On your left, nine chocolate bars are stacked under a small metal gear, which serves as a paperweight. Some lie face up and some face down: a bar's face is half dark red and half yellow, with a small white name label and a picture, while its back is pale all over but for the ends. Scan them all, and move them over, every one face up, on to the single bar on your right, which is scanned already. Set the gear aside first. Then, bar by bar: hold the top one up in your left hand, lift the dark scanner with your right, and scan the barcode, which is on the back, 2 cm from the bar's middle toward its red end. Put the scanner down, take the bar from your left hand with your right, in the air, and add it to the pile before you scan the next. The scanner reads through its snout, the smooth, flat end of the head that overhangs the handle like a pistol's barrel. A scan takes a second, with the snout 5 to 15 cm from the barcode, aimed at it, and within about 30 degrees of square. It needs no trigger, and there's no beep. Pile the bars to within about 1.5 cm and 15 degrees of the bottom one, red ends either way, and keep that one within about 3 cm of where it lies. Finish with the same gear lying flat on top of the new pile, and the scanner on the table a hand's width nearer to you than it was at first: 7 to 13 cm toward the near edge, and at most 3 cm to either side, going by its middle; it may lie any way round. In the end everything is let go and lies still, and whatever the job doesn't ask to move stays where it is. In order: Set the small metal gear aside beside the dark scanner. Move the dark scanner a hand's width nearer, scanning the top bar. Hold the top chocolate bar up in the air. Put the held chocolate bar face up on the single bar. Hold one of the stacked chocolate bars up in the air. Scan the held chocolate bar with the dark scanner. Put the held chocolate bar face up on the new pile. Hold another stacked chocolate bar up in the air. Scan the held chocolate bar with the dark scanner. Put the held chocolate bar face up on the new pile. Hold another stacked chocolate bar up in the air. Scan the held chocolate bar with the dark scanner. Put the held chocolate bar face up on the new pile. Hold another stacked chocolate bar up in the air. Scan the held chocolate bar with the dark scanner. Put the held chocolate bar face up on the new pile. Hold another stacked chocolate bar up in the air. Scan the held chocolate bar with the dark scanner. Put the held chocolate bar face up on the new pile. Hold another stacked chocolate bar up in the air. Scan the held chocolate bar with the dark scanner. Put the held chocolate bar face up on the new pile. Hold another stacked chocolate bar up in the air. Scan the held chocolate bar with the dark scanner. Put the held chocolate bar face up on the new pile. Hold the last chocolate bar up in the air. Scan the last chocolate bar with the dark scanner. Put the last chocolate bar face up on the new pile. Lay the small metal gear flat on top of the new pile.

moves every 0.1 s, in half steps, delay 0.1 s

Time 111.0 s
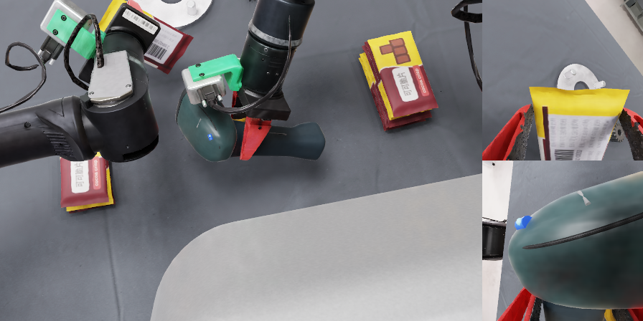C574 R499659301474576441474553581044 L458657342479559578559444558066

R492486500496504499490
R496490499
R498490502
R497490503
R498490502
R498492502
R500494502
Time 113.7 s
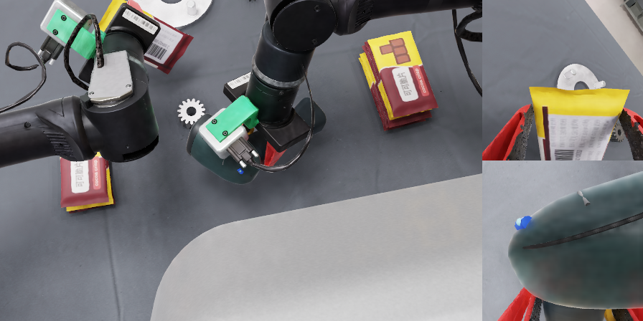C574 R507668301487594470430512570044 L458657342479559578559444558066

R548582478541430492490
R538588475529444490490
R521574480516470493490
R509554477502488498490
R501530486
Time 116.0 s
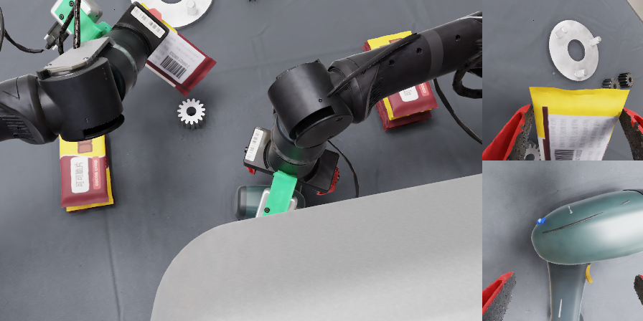C574 R515673295493600496404495529087 L467655337511574566568446550065

R501404515519510572500 L527450481462544441490
R503404513519512582500 L530454484465536433490
R508404510518512588500 L537466481471532426490
R510406508516514589500 L543472479474530421490
R514420501511512582500 L549486472482530414490
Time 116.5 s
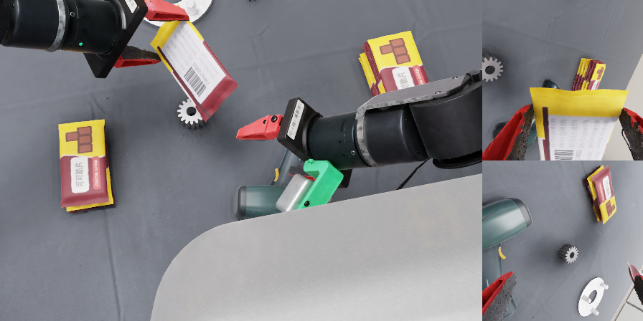C574 R508647297429569513436428527087 L479643329572564525553425540065

R513432497511510574500 L558490469489532408490
R513460497506506550500 L565498465500538406490
R512482492502502531500 L567506465510540408490
R489500502499502514500 L561510472513532429490
R470512506 L554510479515526448490
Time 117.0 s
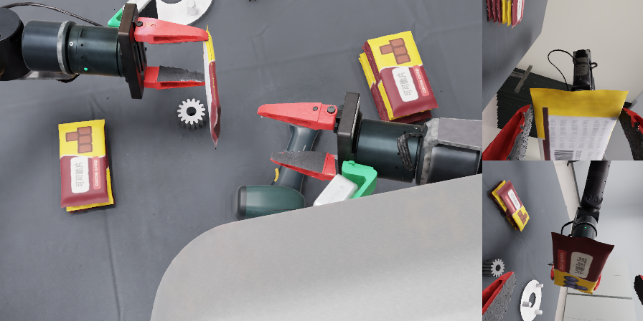C574 R507632296405524520481405523087 L491640320600496493498404528065

R453516510 L535504491510516472490
R443512508 L520500502502504490490
R454508504 L508496502
R467504499 L497498503
R484502499 L495498505
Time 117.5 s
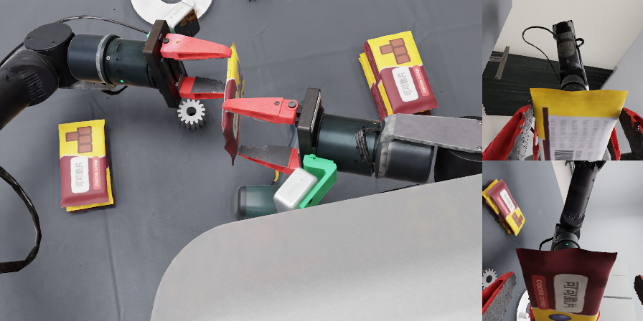C574 R498635299405523520482404523087 L498642318596479482483404523066

R496502501 L495498503
L497500503
L497500503
hold
hold
R502500502500502498460
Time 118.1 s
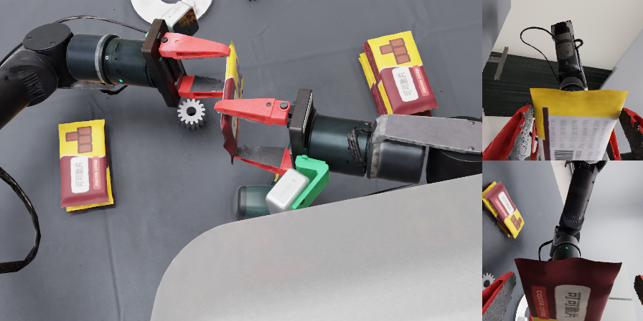C574 R496635298405523520482404523087 L497641318596478483483404523066

R502500502500502500460
R500498498500500500460
R500498498502500500460
R500500500500500500460
R500500500500500500460
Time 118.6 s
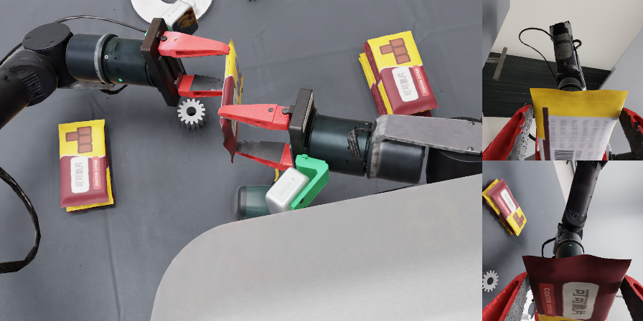C574 R497636299405524521481405524066 L497641318596478483482404523066

hold
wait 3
L498500500500500500527
L496500499500500500527
L475506503500502500523
L449512508500502502505
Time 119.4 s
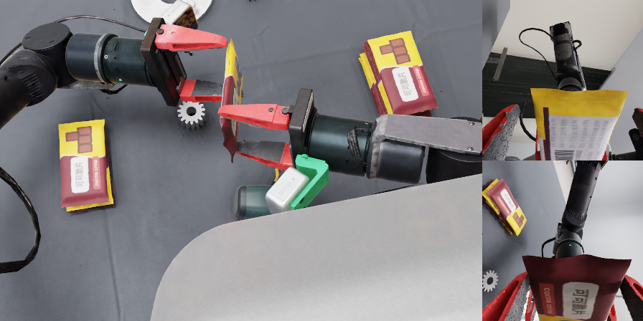C574 R497636299405524521481405524066 L496641318596478483482404523089

R507502504503500497490 L440524505499504522500
R515506507504500491490 L441532498500508539500
R550520523511500468490 L426536492503510562500
R585528541522498447490 L408546490503510582500
R618530562526496434490 L398546488507508591500
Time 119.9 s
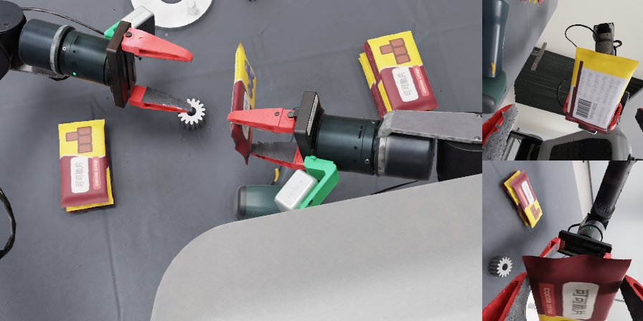C574 R502640300410538520465408518066 L481651317596512476518405525092

R634532572528494426490 L400544489507508593500
R639532577525490422490 L401546485509506592500
R637532574521486421490 L405546486511504592500
R635532576515482421490 L407544484511502590500
R634534572510478422490 L410544483514502589500
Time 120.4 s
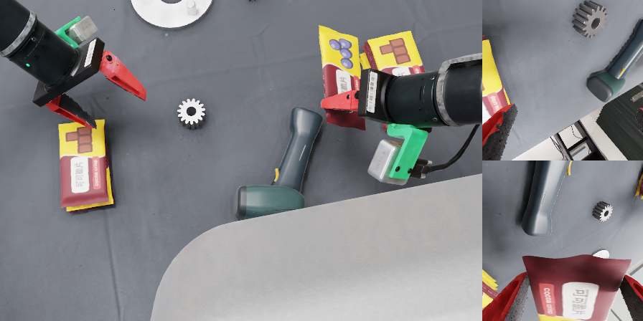C574 R535652314451584522413451491066 L456666314552581474585451520092

R616530562504478431490 L426538484513502574500
R599528552498480440490 L444530486510502559500
R559518531498488463490 L470518489505502534500
R527508516500494482490 L492512490501504513500
R507502504499496494490 L501506494
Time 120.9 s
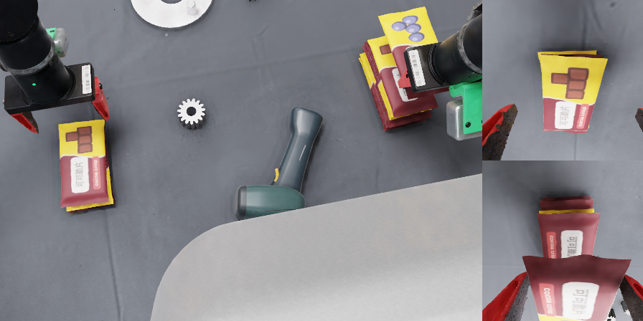C574 R560659327494598521403499475066 L440673312504598483598499518092

L503502495
L503500495
L503500497
L503502497
hold
hold
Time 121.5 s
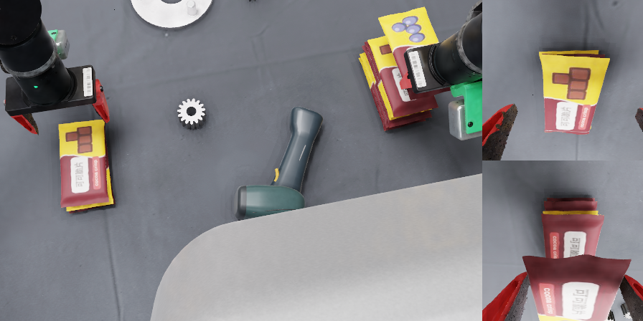C574 R561659327495598520404500474066 L440674312503598483598500518092

hold
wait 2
R500516500 L500514500
R500530500 L500530500500502500500
R500554498 L502548500500506500500
R499570496 L505558503500506498500
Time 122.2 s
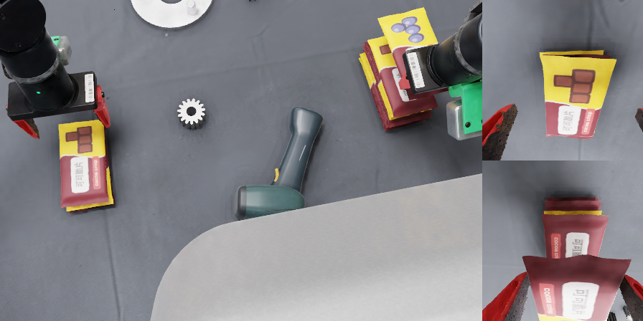C574 R561662328495598521403501474066 L440677311502598482599501516092

R500566492 L508550502
R498554489 L506536501498502500500
R498532491 L503518503
R497516495 L505506505
R498506498 L501502504
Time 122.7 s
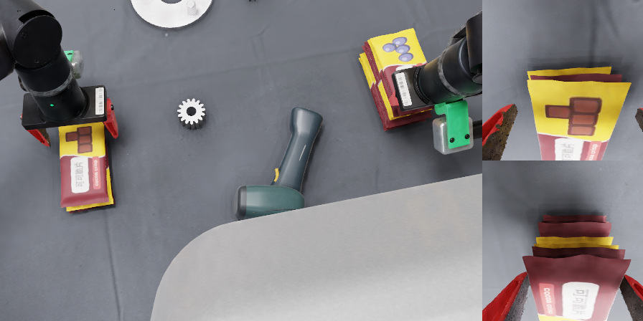C574 R561673327496598520403501474066 L441686311502598481599501513092

L499502504
hold
hold
hold
hold
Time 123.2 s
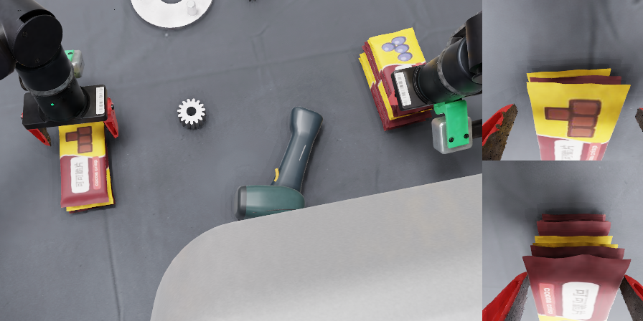C574 R561673327495598520403501474066 L441686311502598481599501513092

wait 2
R500502498498500500521 L502500500500500498460
R500502500498500500521 L502500500500500500460
R500500500500500500517 L498498500500500500460
L500500498500500500460
L500500498500500500460
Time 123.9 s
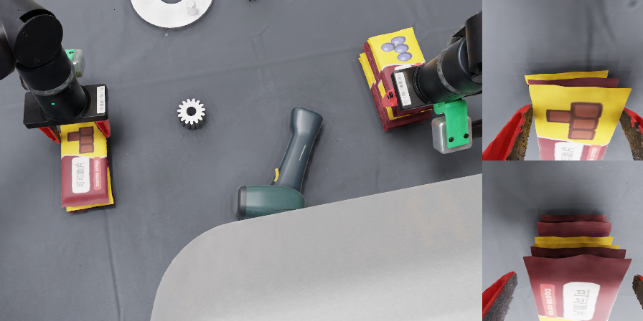C574 R561673327495598520403501474085 L441686312502598482599500513066

L498498500500500500460
hold
L500492500
R500498500 L500482500
R498476500 L509458496500500492490
R496454499500502500500 L513436495499498485490
R468454485496512501500 L534426487497494458490
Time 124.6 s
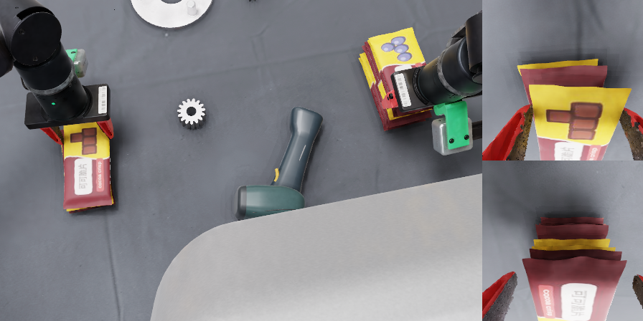C574 R561672326495598519403500474085 L443683310506598481599496513066

R443464471493520503500 L556428477495492436490
R398482441487526503500 L566428467495486419490
R371492423483532504500 L574424461493484410490
R353496415481532504500 L570426460492484412490
R351496413479534502500 L568432457489486416490
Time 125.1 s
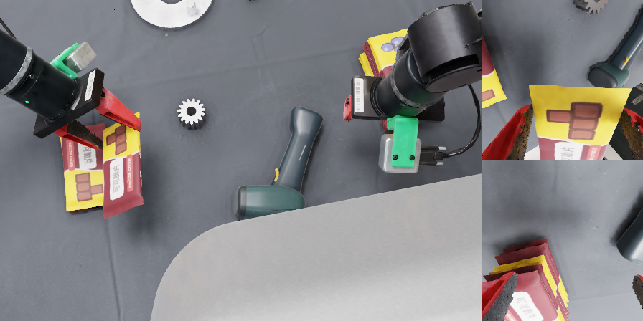C574 R543667314497600508400497504085 L462663304566572479575437521066

R366494420482530500500 L552452466491488437490
R379494427486524499500 L536470477493490458490
R420496452492512498500 L517484487496496479490
R454496474496504499500 L505494495499498494490
R484498490
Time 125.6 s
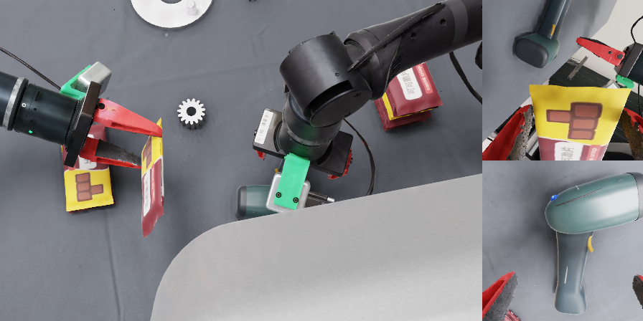C574 R518667298498600496404499528085 L473654297591538482542414529066

R496498499
hold
hold
R502512502
R502524502
R502558502
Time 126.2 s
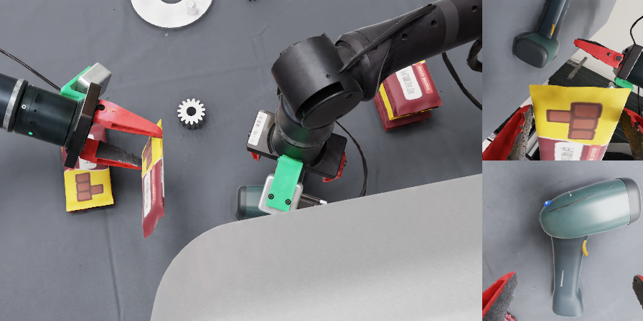C574 R517667298498600496404500529085 L473654297591538482541414529066

R503588497
R506594491497500495500
R505586487
R501560488
R501540488
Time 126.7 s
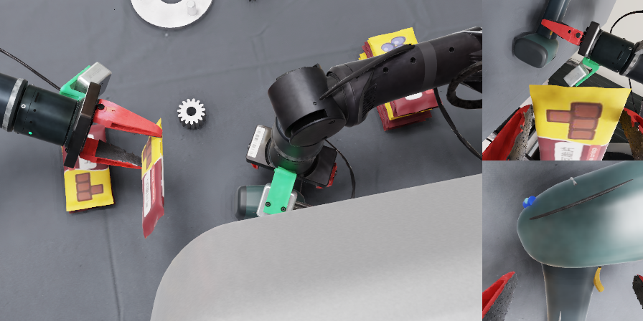C574 R517684299500600497404501529085 L473653297591538482541414529066

R499520494
R500510498
R498504498
hold
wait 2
R498500498500500500460
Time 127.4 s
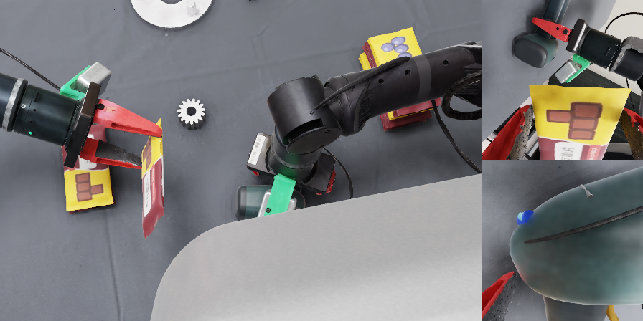C574 R518688298500600496404502529085 L473653297591538482541414529066

R498500500500500500460
R500500500500500500460
R500500500500500500460
R500500500500500500460
R500500500500500500460
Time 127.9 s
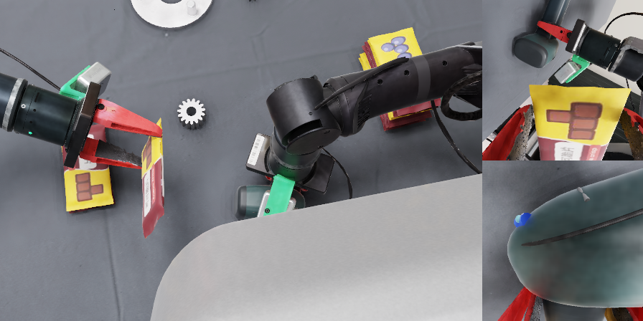C574 R517688298500600496404502529044 L473653297591538482541414529066

R500500500500500500460
R500492500
R500484500
R497448495503500517490
R494414489503498531490
R497404495505496542490
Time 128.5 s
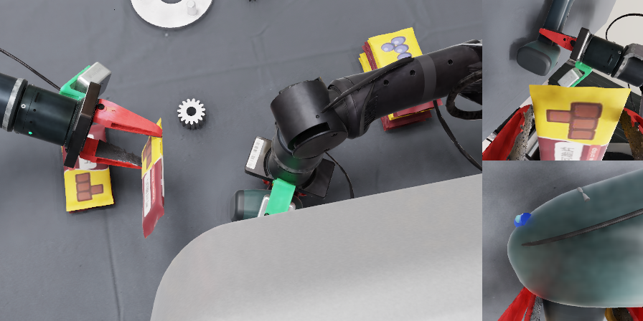C574 R515684295493600495404495528044 L473653297591538482541414529066

R502416502508500549490
R507448506505502532490
R512476509504502511490
R504488511
R497490505
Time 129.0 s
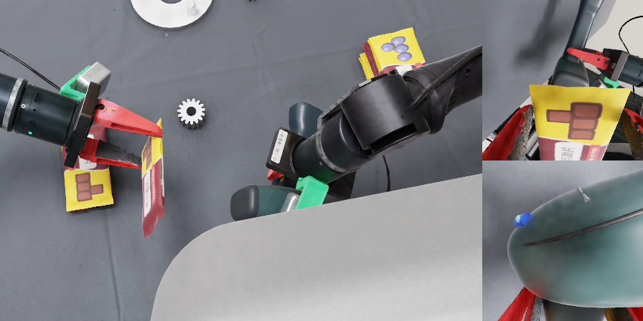C574 R516671293469595497409471528044 L473653297591538482541414529066

R498492502
R498492502
R497492503
R497494503
hold
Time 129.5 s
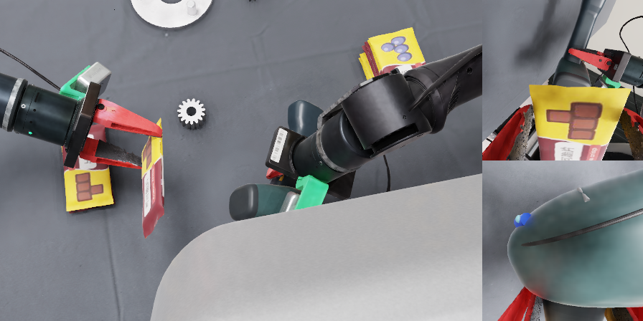C574 R515670294468595497409470527044 L473653297591538482541414529066

hold
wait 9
R503512505500500492490
R504522509497500483490
R505560513496502462490
R505592515497502448490
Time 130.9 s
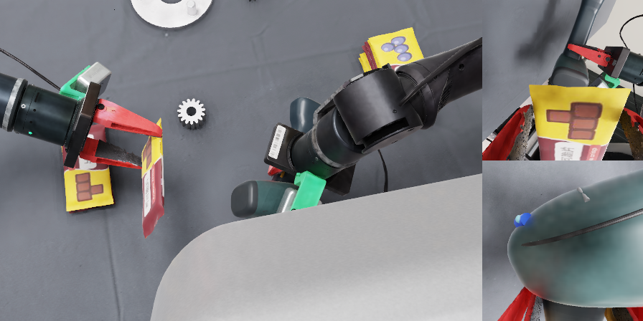C574 R517673296476597498407477528044 L473653297591538482541414529066

R496588501494500460490
R489568483492498478490
R496540483496498491490
R500522490
R503510495
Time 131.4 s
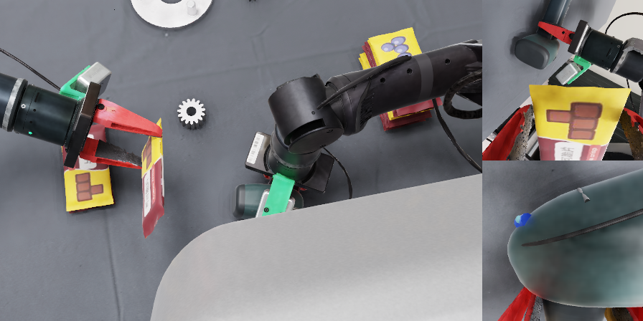C574 R517688298498600496404499529044 L473653297591538482541414529066

R503506495
R503504497
R503504497
R503504497
R503504497
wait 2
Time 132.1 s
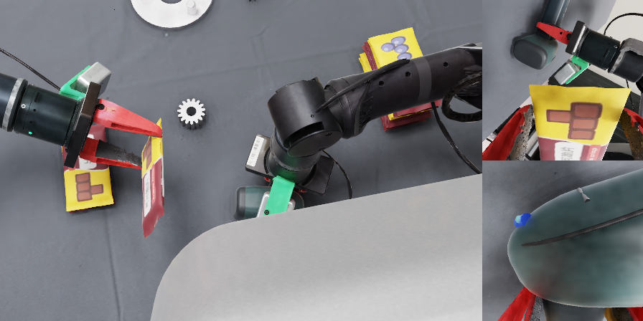C574 R517688298499600496404500529044 L473653297591538482541414529066

R500500498498500498540
R500498498498500498540
R500474500500500500538 L499508504499502506490
R502450502500500500518 L500514510497502512490
R501414506502494502500 L501538533490500539490
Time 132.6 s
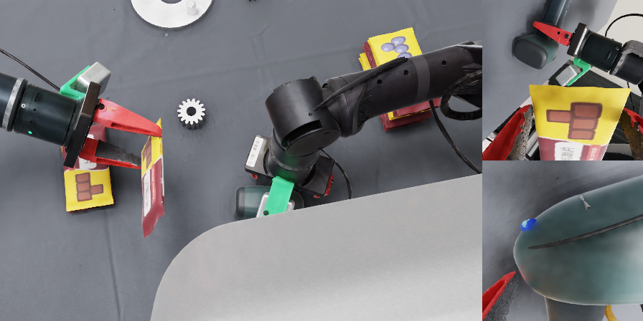C574 R517686297500600495404501529085 L472654298590539482543415530066

R500392510503490503500 L508560551485500562490
R490384516510462510500 L527562565486498577490
R484386519515436516500 L542558570483494586490
R454408525517416514500 L563540569485490587490
R427430534522406511500 L578524564488486583490
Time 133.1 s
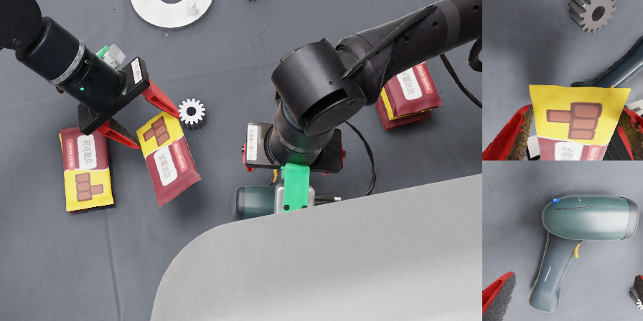C574 R514663297495600498400495492087 L472670310551583477580464547066

R414476531519426506500 L580508548492488566490
R415510525514446503500 L574502534496492548490
R443546510506472499500 L547498518498496526490
R470566498500492500500 L525498509500500510490
R488560489 L503498503
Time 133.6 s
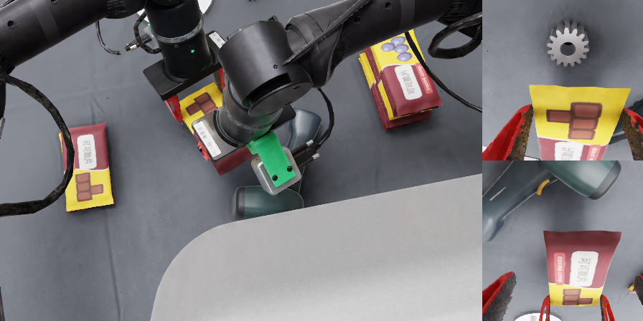C574 R497661305489599508418495444087 L486672319513596475583503556066

R497546493 L497500503
R499526496 L497500503
R498512498 L495500503
R500504498
hold
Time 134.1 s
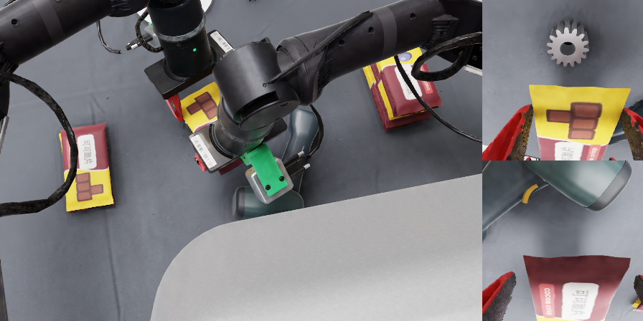C574 R496669304489599506418495443087 L486672320512596474582504557066

hold
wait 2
R500502500500500500460
R500502500500500500460
R500502500500500500460
R500500500500500500460
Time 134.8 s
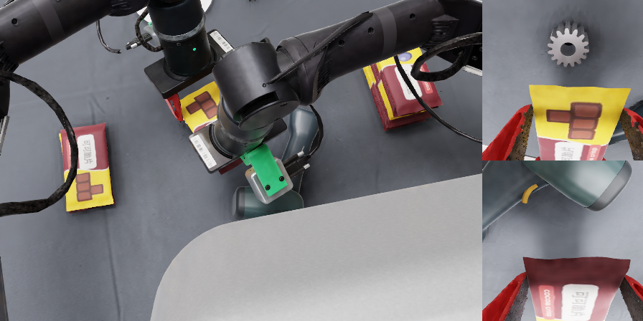C574 R496669304489599506418495443065 L486672320512596474582505557066

R500502500500500500460
R500500500500500500460
hold
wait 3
L500500500500500500527
L500498500500500500527
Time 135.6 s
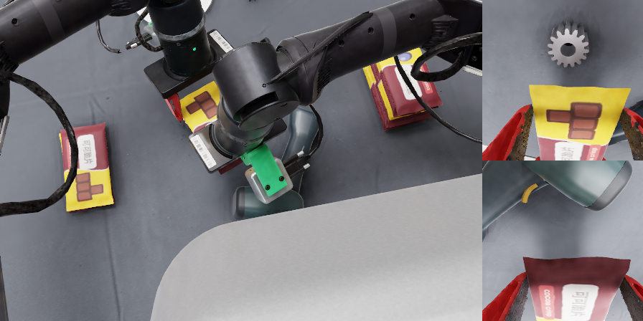C574 R496669304489599506418495443065 L486672320512596475582505557067

L495476505500500500523
L490454510500502500505
R510498502 L459456512504508499500
R517498506500502498490 L429470507507516495500
R555494518502508498490 L383500491509524496500
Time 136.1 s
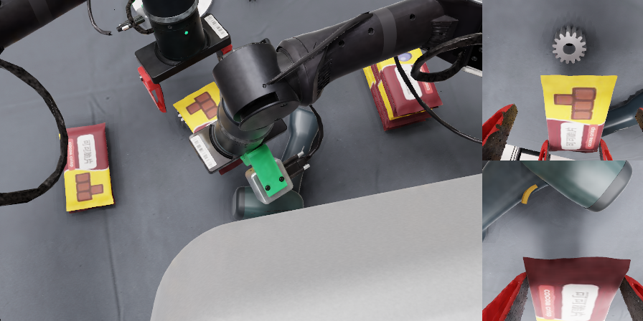C574 R497669304489599506418495443065 L482665322511596476585503552092

R592488528505514497490 L355520479511532498500
R631484547505520495490 L347542467510536500500
R649478559507524497490 L352554456508536502500
R658470567509526498490 L383556454504530501500
R660466567509526498490 L407552458502524502500
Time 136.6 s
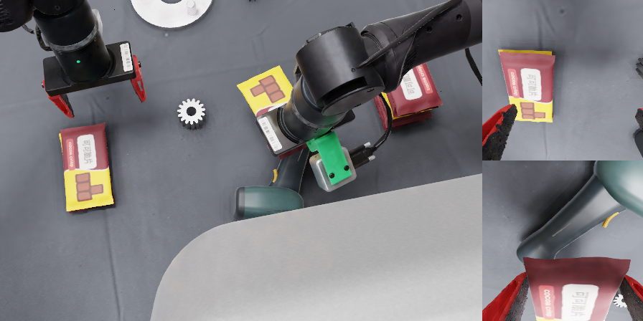C574 R521666311492599509412498453065 L450671316505598481598499522092

R655462568511526498490 L447534472502514502500
R651458567510526500490 L479518483
R633460559510522502490 L495508493
R614462551510520502490 L500504498
R573474532506512501490
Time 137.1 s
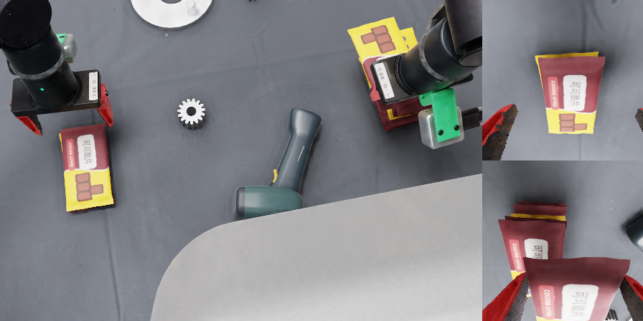C574 R554659324495598517405501470065 L441676312502598482599501514092

R537484518504506501490
R511492506
R502494502 L500504498
R498494502 L498502498
R498494502
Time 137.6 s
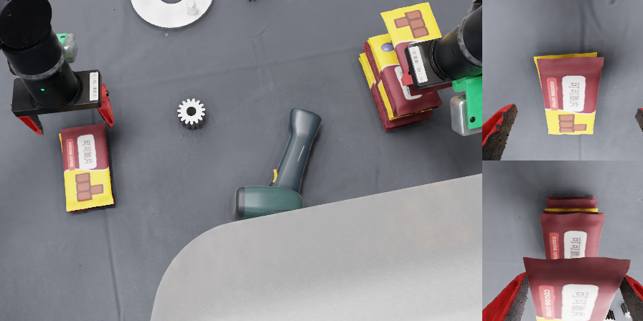C574 R561657327496598519404501474065 L441676312502598482599500513092

R498494502
R498496502
hold
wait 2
R500514500 L502516498
R500528500 L502530498500498500500
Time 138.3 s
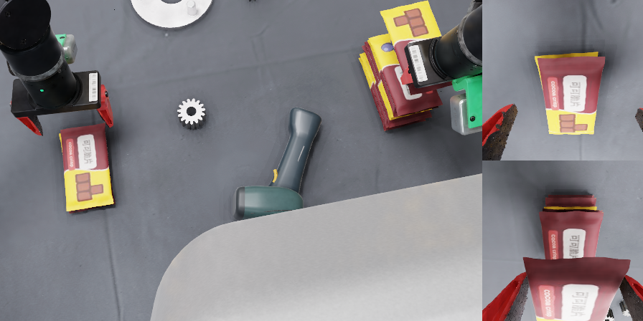C574 R560656328495598520404501473065 L441677312502598482599500513092

R502552498 L501548496500496500500
R501574494 L500558498500494500500
R502570492 L502550498
R502558490 L504536499498496500500
R497534493 L504518501
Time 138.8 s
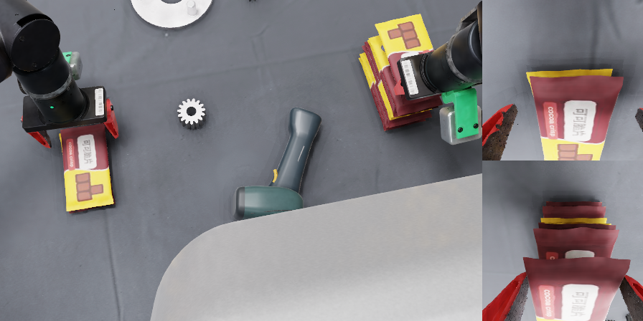C574 R561667328495598521404501473065 L441687311503598482599500516092

R499520496 L503506503
R498510498 L501502504
R498506498 L501502504
R498504500
R498504500
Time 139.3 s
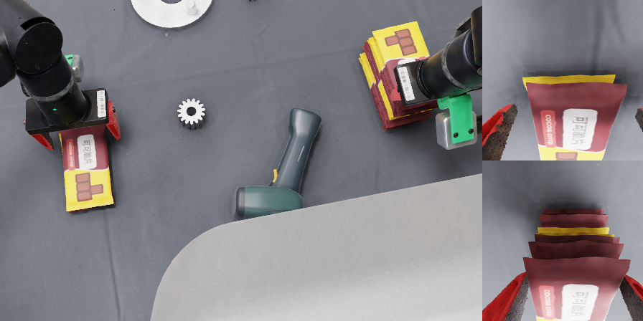C574 R561670328495598520404501473065 L441689311503598482599500517092

R498504500
R498504498
hold
hold
hold
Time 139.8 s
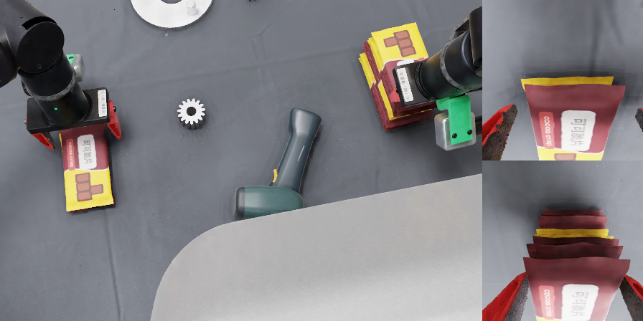C574 R561670327495598520404501473065 L441689311503598482599500517092

hold
R500500500500502500521 L500500500500500500460
R500500500500502500521 L500500500500500500460
R500500500500500500517 L500500500500500500460
L500498500500500500460
L500498500500500500460
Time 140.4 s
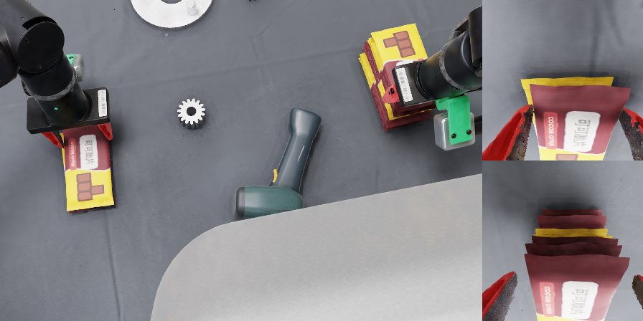C574 R560670327495598520404501473085 L441689311503598482599500517066

L500500500500500500460
hold
L500490500
R502498500 L500482500
R498476498 L507458495500500492490
R497456497498502500500 L514434493499500484490
R468456485496512501500 L532422484497496458490
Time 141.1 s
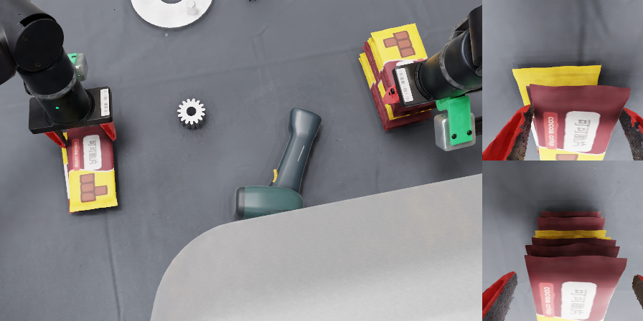C574 R560669327495598518403500474085 L444685310507598481599496517066

R441468471493520503500 L552422476495492436490
R396488441487524503500 L564420467495490419490
R372498421483532504500 L572414462495488411490
R355504412481532504500 L570416460492488412490
R353506411479532502500 L568422459494488415490
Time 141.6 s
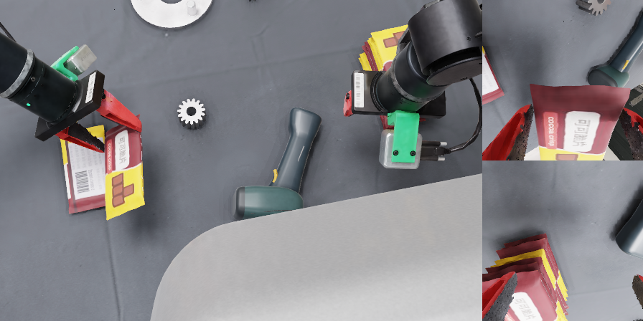C574 R543665315498600509400497504085 L462663304567572479574437522066

R367506416482528500500 L550446466493490437490
R379504423484526499500 L532466474495492458490
R420504446490514500500 L515482487498496479490
R454502468494504501500 L506494493497498493490
R483502484 L500496498
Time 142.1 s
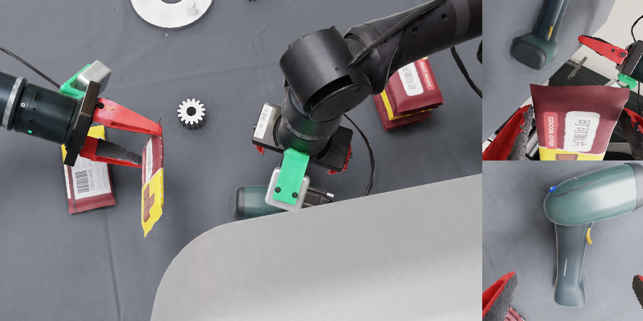C574 R518666299498600497404499528085 L473653298591537482541413528066

R495502495 L500496498
L498496498
L500496498
hold
hold
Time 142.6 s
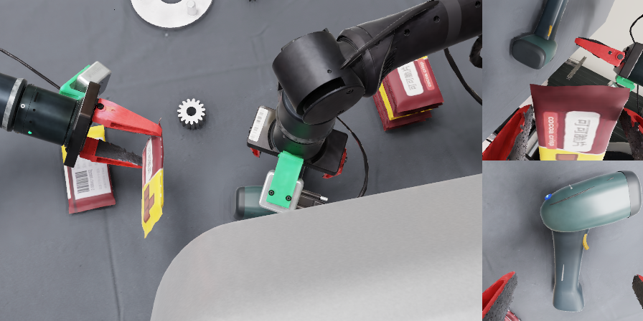C574 R517666299498600496404500529085 L473653297591537482541413528066

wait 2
R498512500
R498526498
R499558496500498498500
R500586492
R501592486
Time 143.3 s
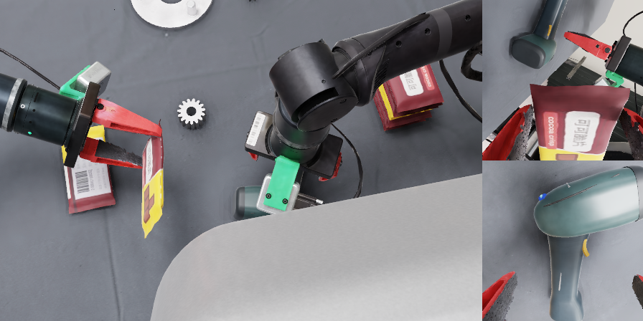C574 R516673299498600497404499529085 L473653297591537482540413528066

R504584482
R503558488498500498500
R502540490
R499520496
R500508498
